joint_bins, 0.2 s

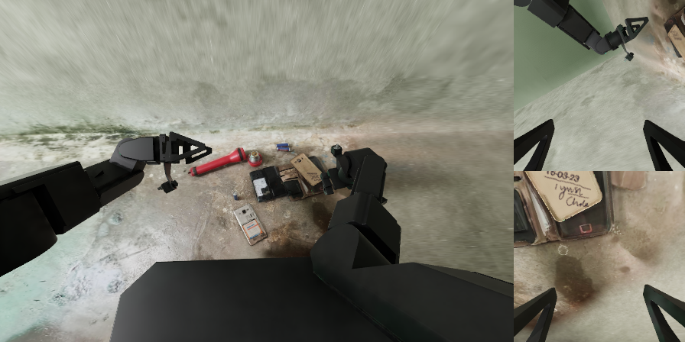R joints -26 -12 -46 -59 44 39 66, 529 -249 96, 0 -2 -100, 17 -98 2, 88. L joints 40 -30 -77 39 -37 69 62, 554 146 300, 1 -100 -2, 49 2 -87, 92. Torso joints 323. Base. Camera 222 22 766, 49 -1 -87, -3 -100 -1

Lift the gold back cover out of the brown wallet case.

128 128 128 128 128 128 128 226 128 128 128 128 128 128 128 235 128 129 121 132
